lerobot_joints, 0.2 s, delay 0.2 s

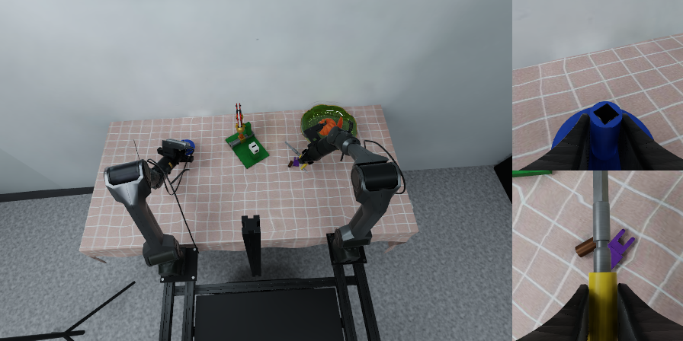R joints 1 97 -54 31 41 -50, 331 -208 79, 19 34 -92, 51 -84 -21, 19. L joints 12 115 -39 40 -53 -16, 440 268 79, 85 -34 -40, -37 -93 0, 18. Camera -187 8 1011, 46 -2 -89, -8 -100 -2
{"right_j1.pos": 0.7, "right_j2.pos": 97.0, "right_j3.pos": -53.5, "right_j4.pos": 31.3, "right_j5.pos": 41.3, "right_j6.pos": -49.6, "right_grip.pos": 19, "left_j1.pos": 12.2, "left_j2.pos": 114.9, "left_j3.pos": -39.0, "left_j4.pos": 40.3, "left_j5.pos": -53.2, "left_j6.pos": -16.3, "left_grip.pos": 18}

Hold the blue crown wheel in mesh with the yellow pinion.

{"right_j1.pos": 0.7, "right_j2.pos": 97.0, "right_j3.pos": -53.5, "right_j4.pos": 31.3, "right_j5.pos": 41.3, "right_j6.pos": -49.6, "right_grip.pos": 0, "left_j1.pos": 12.8, "left_j2.pos": 113.6, "left_j3.pos": -38.0, "left_j4.pos": 41.0, "left_j5.pos": -52.9, "left_j6.pos": -16.7, "left_grip.pos": 0}
